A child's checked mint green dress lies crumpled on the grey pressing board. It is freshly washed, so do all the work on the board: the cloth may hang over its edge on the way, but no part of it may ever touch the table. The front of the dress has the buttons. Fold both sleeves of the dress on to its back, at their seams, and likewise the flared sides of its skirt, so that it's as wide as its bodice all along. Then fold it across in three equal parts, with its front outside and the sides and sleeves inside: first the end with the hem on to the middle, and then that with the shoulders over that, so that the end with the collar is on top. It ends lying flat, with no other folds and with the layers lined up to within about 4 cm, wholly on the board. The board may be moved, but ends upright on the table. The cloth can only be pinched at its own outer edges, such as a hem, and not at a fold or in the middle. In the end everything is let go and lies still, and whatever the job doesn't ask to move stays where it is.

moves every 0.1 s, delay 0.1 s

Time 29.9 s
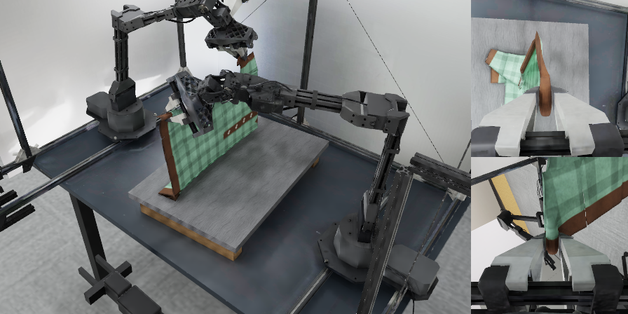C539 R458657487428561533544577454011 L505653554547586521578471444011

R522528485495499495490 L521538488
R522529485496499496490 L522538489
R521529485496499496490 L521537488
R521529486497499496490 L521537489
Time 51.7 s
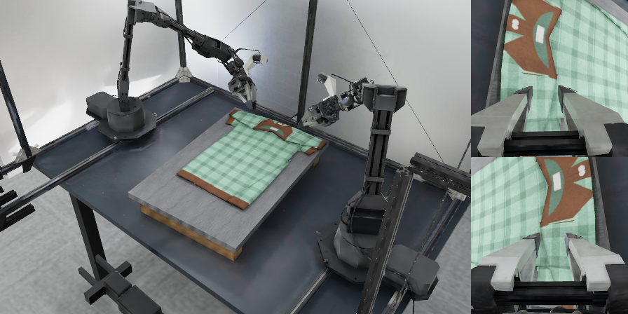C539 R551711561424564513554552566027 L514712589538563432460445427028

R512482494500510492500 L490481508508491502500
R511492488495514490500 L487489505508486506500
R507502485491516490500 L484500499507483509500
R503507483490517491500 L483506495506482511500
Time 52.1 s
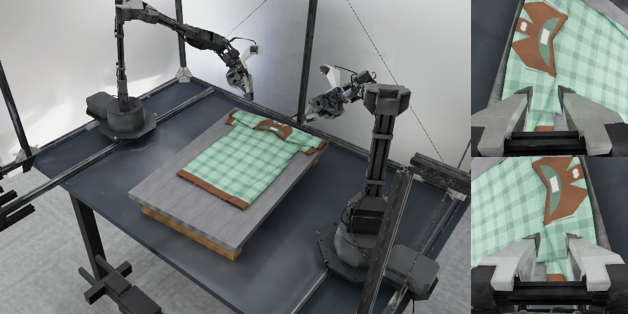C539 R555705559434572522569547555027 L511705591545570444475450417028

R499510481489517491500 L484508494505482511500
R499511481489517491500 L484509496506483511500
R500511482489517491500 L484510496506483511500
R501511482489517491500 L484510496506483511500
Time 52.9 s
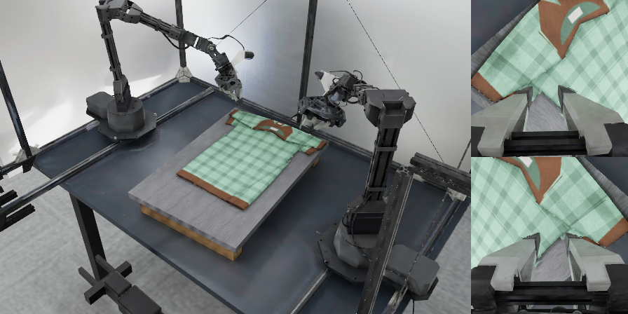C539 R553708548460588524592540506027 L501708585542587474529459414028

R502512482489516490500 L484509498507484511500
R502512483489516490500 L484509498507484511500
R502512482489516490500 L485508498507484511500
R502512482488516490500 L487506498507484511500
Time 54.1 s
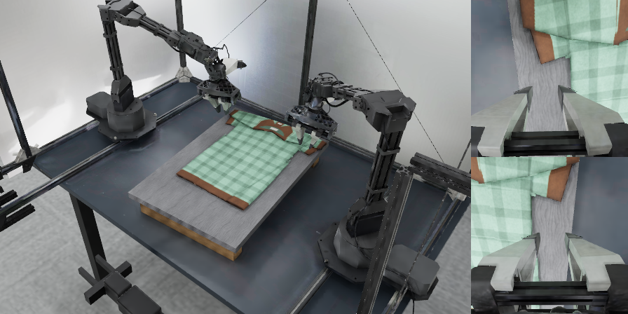C539 R553712533493600504583508445027 L487711579515599505582490444028

R503510495494506495500 L495507501504493506500
R503509496495506495500 L496507501504494505500
R502509496495506495500 L497506501504493504500
R502508498497503496500 L498506501503496503500
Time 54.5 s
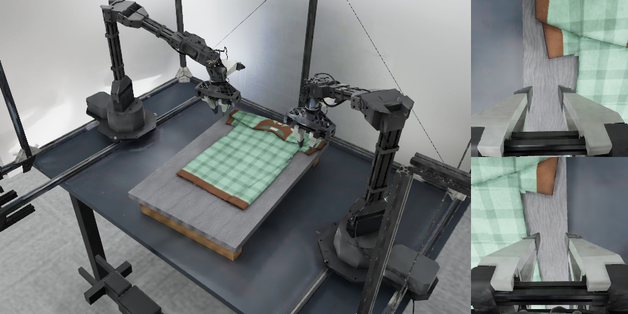C539 R552713531497600499578501438027 L485711578509599508587496452028

R503508500498501497500 L500505502503498502500
R503507501498500497500 L501505504503499501500
R503507501498500497500 L501505504
R503507502 L501505503
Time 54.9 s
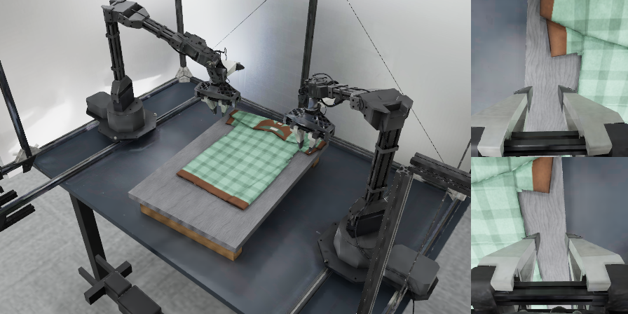C539 R552713530498600497578500437027 L485711578508599509588497453028

R503507502 L501505503
R503505502 L501504503
R502503501 L500503502
L500501501
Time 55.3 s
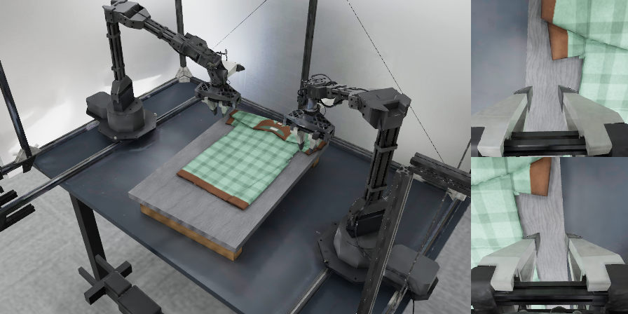C539 R553714530500600496578498437027 L485713578507599511588499453028

hold
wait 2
R495499497502497501500 L499500494500504499500
R492499493503493501500 L497499489500507498500
R485497485506487501500 L495498479501513496500
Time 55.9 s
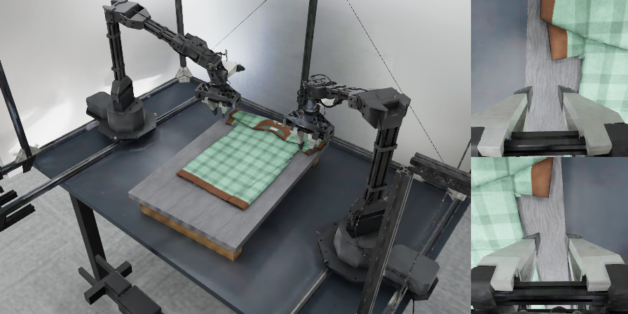C539 R552714531500600498579499439027 L485713577509599511587498451028

R480496478507482501500 L493496473501518495500
R477496475508479501500 L492495468501520494500
R477497474508479501500 L492494468501521493500
R477497474509479501500 L492494468502521493500
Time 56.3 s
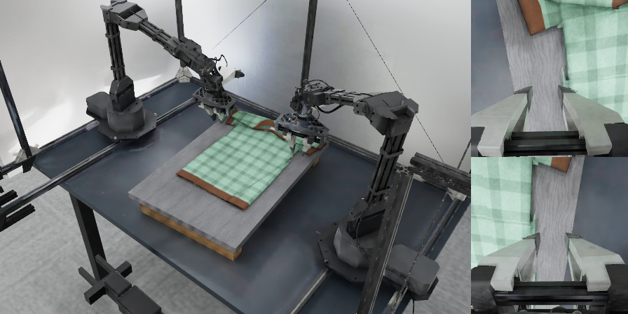C539 R544713524497600508591506458027 L483712566517598510573494432028

R477498473509479501500 L492495468502522493500
R478499474509478500500 L492495468501522493500
R478500474508478500500 L493496468501522492500
R478501474508479500500 L493496469501521492500
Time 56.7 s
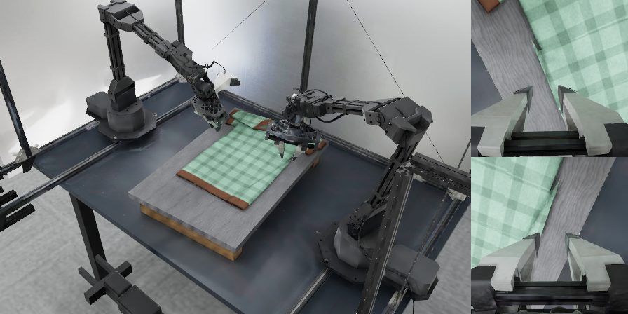C539 R535711516493598518598510483027 L481711555527596506552490415028

R478502474508479501500 L492497468502521493500
R478503475508478500500 L492498468502521493500
R478503475509478500500 L493498467501522493500
R478504475509479500500 L493500467501522493500
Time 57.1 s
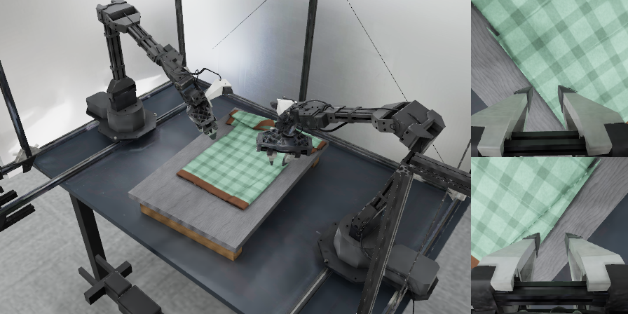C539 R526710508486596526599512509027 L478710543536593499528488405028

R478504474509478500500 L493501467502521493500
R479504475508478500500 L493502467502521493500
R478504475508478500500 L494501466502522493500
R478504476509479500500 L495500465501522493500
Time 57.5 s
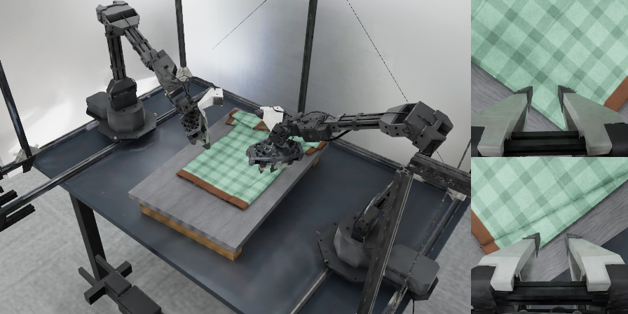C539 R517710500477592531593511535027 L475711532542591491502489401028

R478505476509479500500 L495499465501521493500
R479505475509478500500 L496499464501521492500
R479505475509478500500 L496499464501521492500
R480506476508479500500 L495499465501521493500
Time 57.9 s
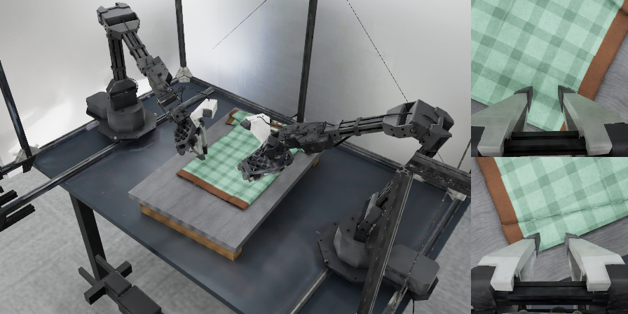C539 R508710492468588535581507558027 L474712520545587482475492403028

R482506478507481500500 L495499468500519494500
R488507483506486499500 L497498475499514495500
R490507486505488499500 L498498479499511495500
R492508488504489498500 L499498482500510496500
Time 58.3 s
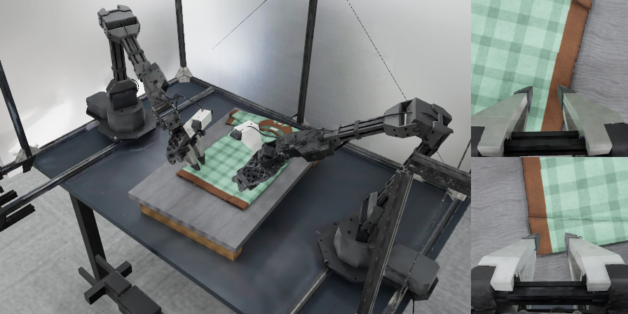C539 R502710486459584535568503573027 L472713511546585474458495410028

R494508489503491498500 L499497484500510496500
R495508491503492498500 L499497486499508497500
R497508492503493498500 L500496488499506497500
R499508494502495498500 L500496491499504498500
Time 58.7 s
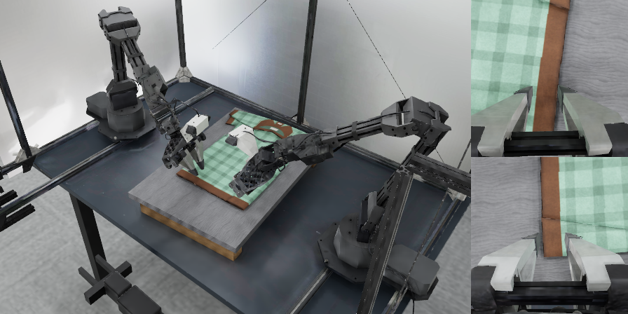C539 R499710484456583535562500579027 L471714507546584470449497414028

R499508493501495498500 L500496491499505498500
R498508493501495498500 L500496491499505498500
R498507492502494499500 L499496489499506498500
R499507494502495498500 L499496491499504498500
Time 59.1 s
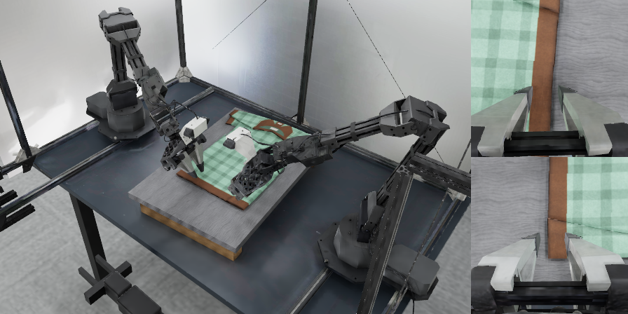C539 R497710482454582534558499581027 L471714505545583469445499417028

R501507495501497498500 L500495494499502499500
R503507497 L501495496
R503507498 L501495498
R503507498 L501495498
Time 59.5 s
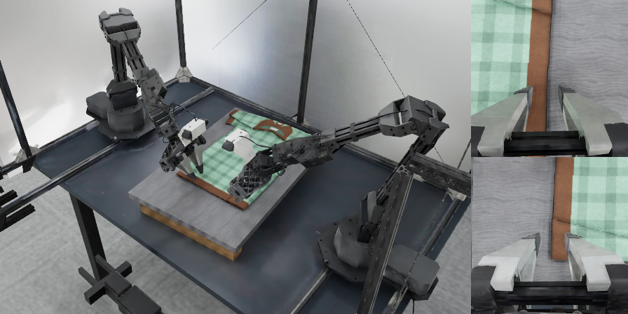C539 R497710482454582534556498583027 L471714504545583468443499418028

R503507498 L501495498
R503505498 L501496498
R502503498 L501497499
R501502499 L501497500
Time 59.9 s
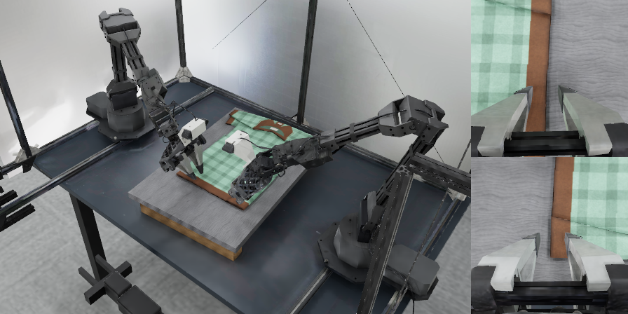C539 R497712481455583534556497583027 L471714504545583467443499418028

L501497500
L501498500
L501498500
hold
R502508501 L502507502499502500500
R504514503500502500500 L503513504499503500500
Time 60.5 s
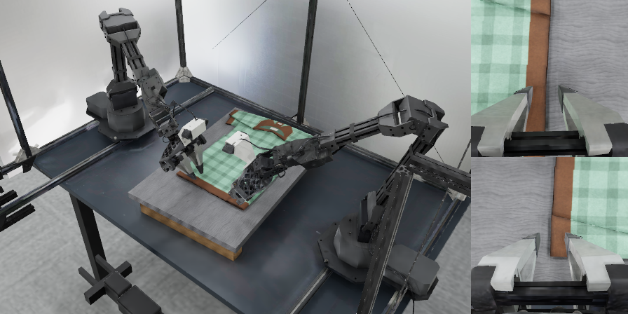C539 R497713481455583533555497583027 L471713503545583466442498418028

R504513503 L503515506
R503512503 L502517508
R502512503 L500520507
R501512502 L499521506
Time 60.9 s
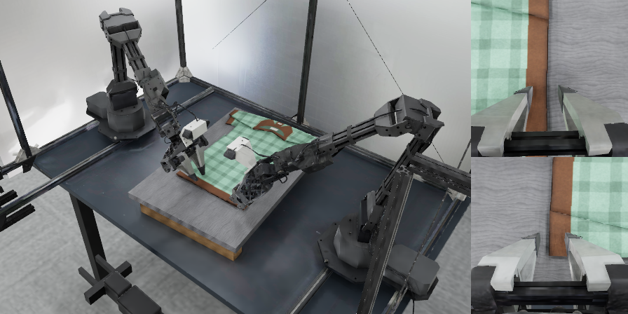C539 R498717481455583534556497583027 L472716503545581463440497420028

R502511502 L500520505
R502507503 L500517505
R502507503 L499517506
R501507502 L499517506
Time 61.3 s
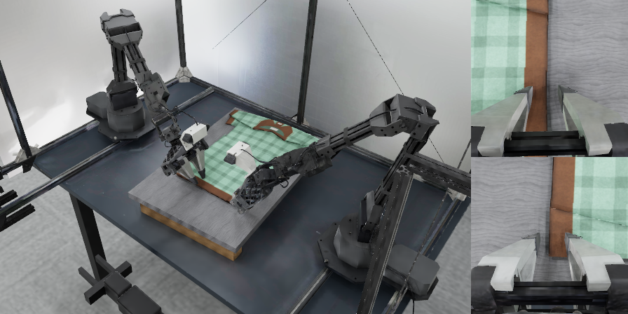C539 R498720481455583534556497583027 L472718503545581463440497420028

R501508502 L499519506
R502507503 L499518506
R502505503 L499514507
R503504502 L499512507
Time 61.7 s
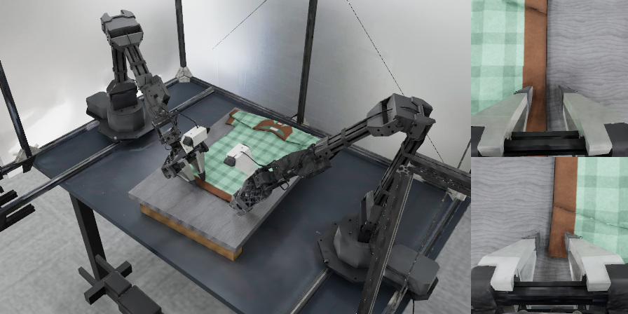C539 R497722481454582534555497583027 L472721503545581463440497420028

R504504502 L500510506
R505504502 L500510506
R505504503499502499472 L500510506502500501473
R504504502499502499472 L499508505502500501473
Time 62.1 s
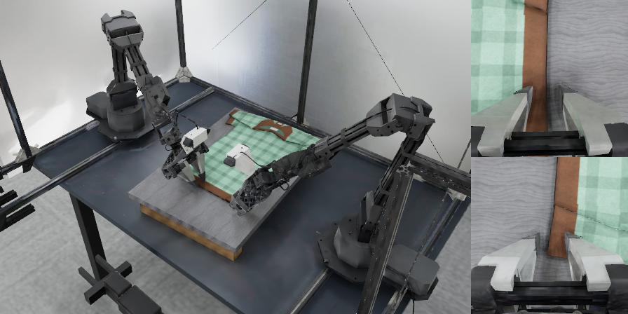C539 R498721482454582534556497583016 L472722504545582464440497420015

R503503501499501499484 L499505503501500500486
R503503500500501499487 L499505502501500500490
R502502500500501499487 L499505502501500501490
R502502500500500499487 L499504502501500501490
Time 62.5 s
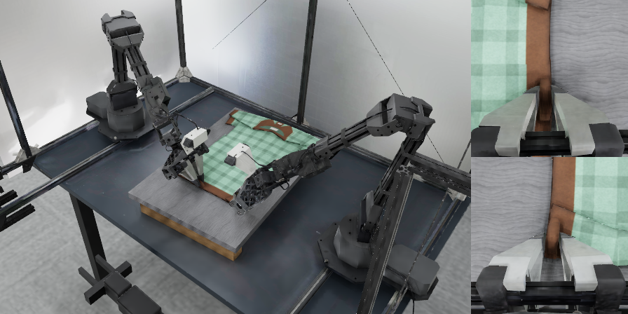C539 R498722482454582534557497582014 L472722504545582464440498420011

R502502500 L499504502
R502502500 L499504502
R502502500 L499503501
R502502500 L499503501
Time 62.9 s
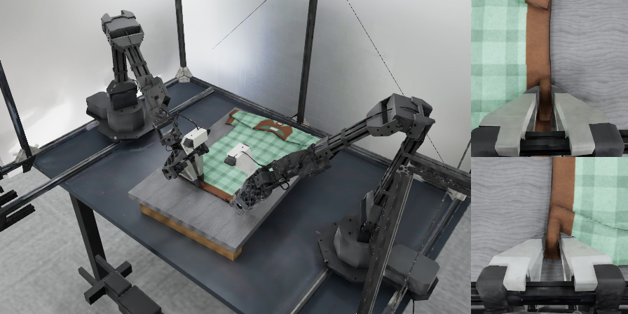C539 R498722482454582534557497582014 L472722504545582464440498420011

R502502500 L499503501
R502502500 L499503501
R502502500 L499503501
R502502500 L499503501
L499503501
L499503501
L499503501
L499503501
L499503501
R495498492499501499490 L494499493502499501490
R490494484498501499490 L488495485504499501490
R483492473496500499490 L480493476505499502490
R476490465494499500490 L474489466504500502490
R473483463492498502490 L474483463502500502490
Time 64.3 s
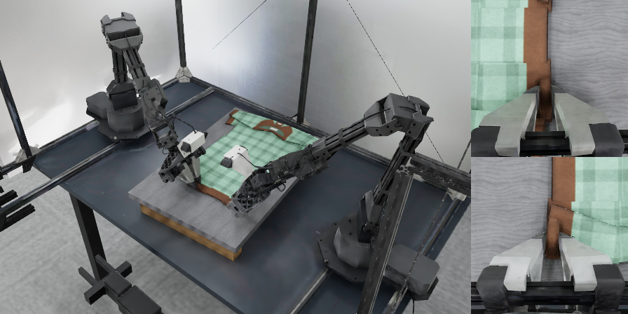C539 R496722476458585532558498581013 L468722499544585471442502419011

R473478464491498503490 L476476463501500502490
R478463476492498505490 L483461472499501501490
R482449486493497507490 L490447480497503501490
R491437501494497508490 L500439495496503499490
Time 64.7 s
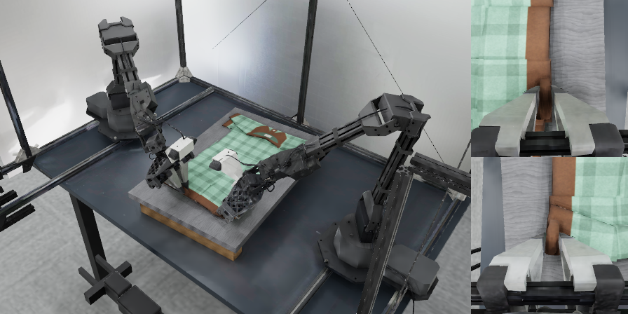C539 R490715466458588522556506582013 L461716491540588475441504419011

R497431513494498508490 L506429505495503496490
R501430522492500507490 L510428513493502494490
R503432525491501507490 L513431517493501493490
R503435526490502507490 L513435520493501493490
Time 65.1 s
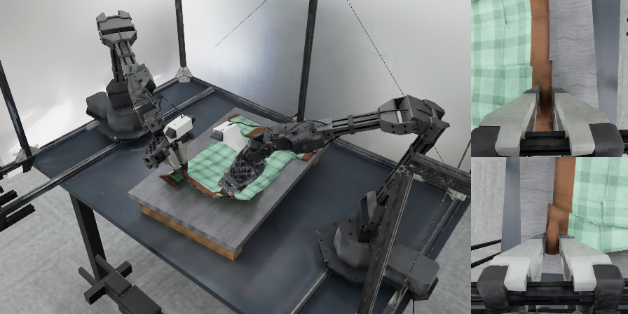C539 R492697472455589513554515582013 L463698496542586472439504421011

R503436526489502508490 L512439522494501493490
R503439527488502509490 L511443523494501493490
R504440528487502509490 L510446525494501492490
R505443530486502509490 L510449528495500492490
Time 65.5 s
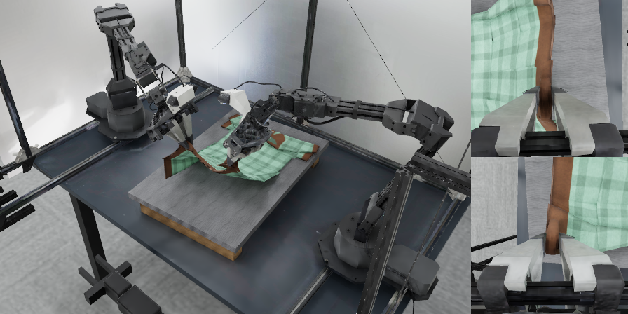C539 R495680482451587500556531577013 L467682504547582468438505422011

R505446532486502509490 L510452530495500492490
R506447536485503509490 L510454534495501492490
R507447538485503509490 L511455537495501491490
R507447540484503509490 L511455540496500491490
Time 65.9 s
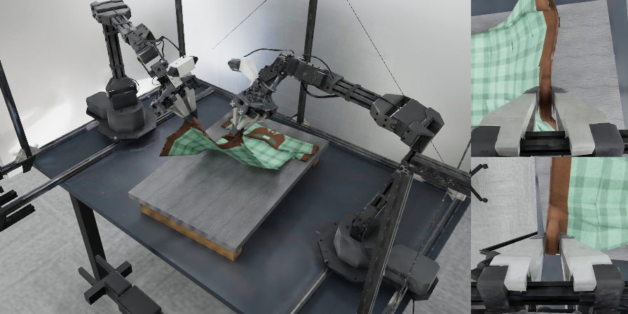C539 R498666494446582484557551565013 L471669515553577465438508422011

R508447542484503509490 L511457541496500491490
R508451540485503509490 L511460539497500491490
R508455536487503509490 L510464537497500491490
R507458533489503508490 L508468534498500491490
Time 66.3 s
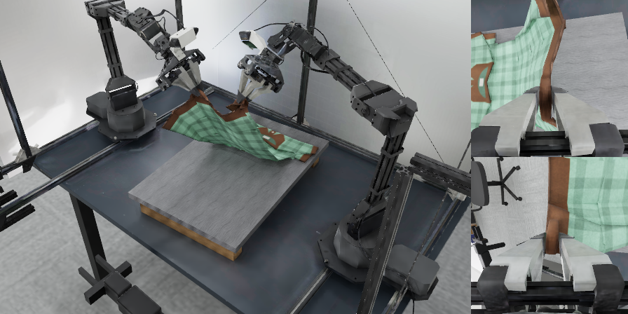C539 R501653509438573469556568548012 L475657529560571464439512422011

R506460531490502508490 L507470533498500491490
R504470519496501506490 L505478520498500494490
R504471518496501506490 L505479521498500494490
R504467522495502507490 L505478524499500493490
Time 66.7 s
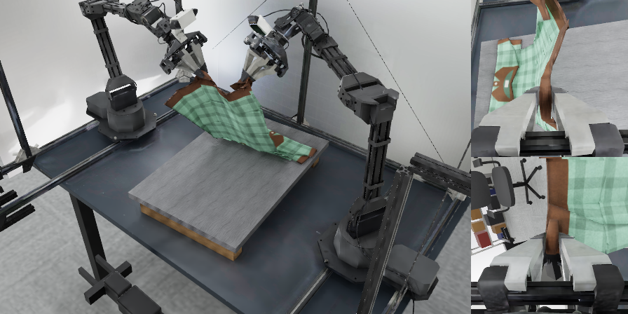C539 R503646519434565462554576536012 L477651539565567464440516422011

R505465528493503507490 L507475530498499492490
R508466531493503507490 L508475533498499492490
R505475520498501505490 L504485524498500494490
R501485510501499504490 L501495515497500495490
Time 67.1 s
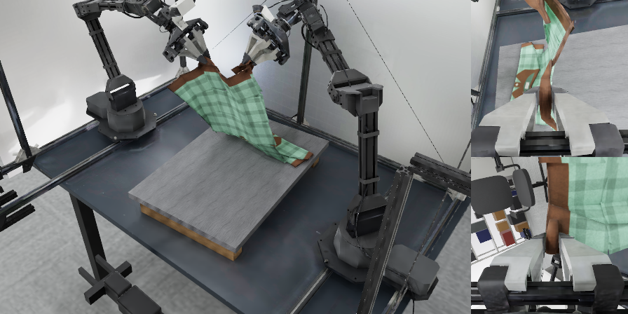C539 R505640531429557458553582522012 L480645550570562465442521421011

R496498492508497501490 L497511496496501498490
R494509480513495498490 L495521484495502499490
R492515471515494496490 L494526477495502501490
R492514466516494496490 L493527474495503501490
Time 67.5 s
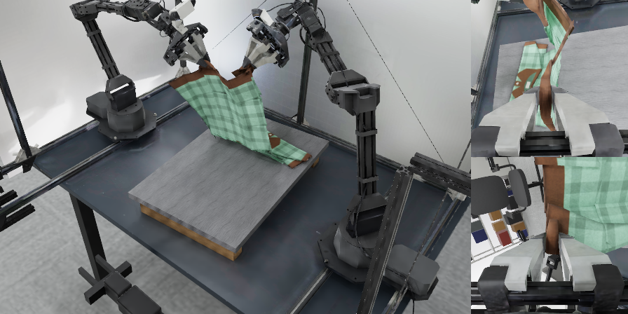C539 R504648530434562459555578529012 L478653548570561462442517420011

R494515466516494497490 L494528472495503502490
R495516468516494497490 L496529472495504503490
R496516468517494497490 L495528470495504504490
R495516467517494497490 L495527470495503504490
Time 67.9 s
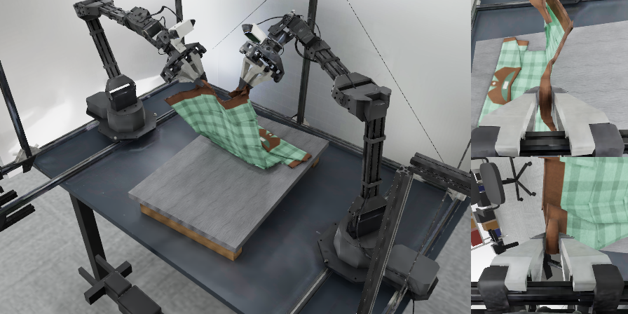C539 R502659520441573464558569544012 L476664540565562457439510421011

R496515467518495498490 L495525469495503504490
R496516468518495498490 L496525469496503504490
R498517470518495499490 L497524470498503504490
R498519472518494500490 L498524471500502504490
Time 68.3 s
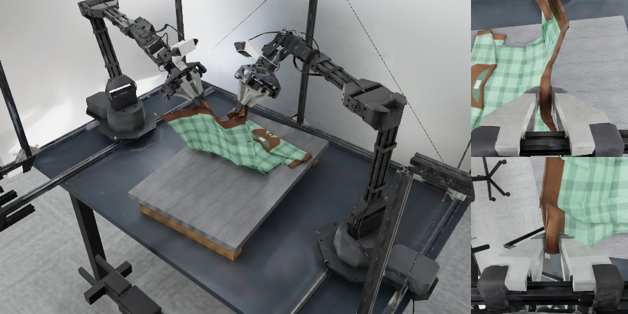C539 R501669510448581474559557558012 L475675531560565454437502422011

R500520474519494501490 L499524474502502505490
R501521475519495502490 L500523474502502505490
R499519475519496502490 L500518472501501505490
R498519474519496502490 L499513469500501505490
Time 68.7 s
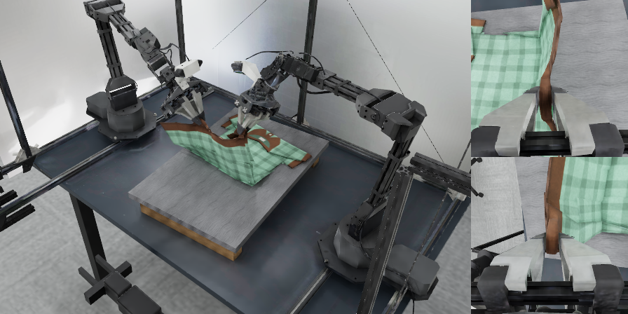C539 R501680501451586487557543570012 L474686524554572457437501422011

R494516471518496502490 L496510465501501505490
R492514470517497502490 L494508464501501505490
R490513470515498502490 L491509463501501505490
R489514470514498502490 L490508463501501505490
